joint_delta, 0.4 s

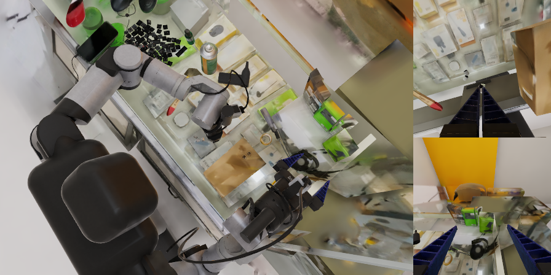R joints -25 -14 -10 -130 -16 71 -88, 538 -227 286, 96 13 -24, 13 -99 1, 103. L joints -76 40 -66 -88 78 85 37, 379 73 53, 0 -5 -100, -19 -98 5, 7. Camera 213 -160 1379, 11 16 -98, 83 -56 0

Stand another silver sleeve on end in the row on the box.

R500500500500500500500501 L496523509381440465438493
